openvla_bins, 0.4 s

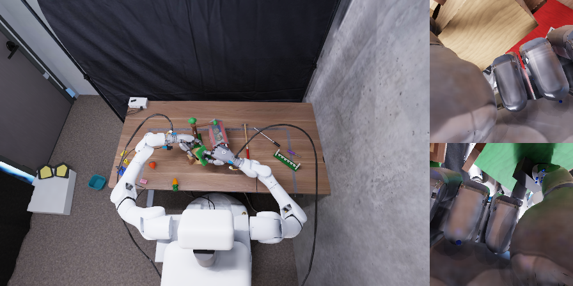R -60 81 1308, -75 9 65, 39 86 33, 11, tips -52 -152 230, -51 -171 231, -28 -145 135, -6 -146 132, 13 -153 122. L -106 60 1353, 45 82 34, 51 -56 66, 69, tips -78 128 219, -82 213 219, -37 152 123, -16 154 121, 3 162 113. Camera 1455, -2 -46 -89

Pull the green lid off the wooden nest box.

123 132 123 128 128 128 0 128 128 128 128 128 128 128 128 128 128 128 128 128 128 128 128 128 128 128 128 128 70 128 128 128 128 128 128 128 128 128 128 128 128 128 128 128
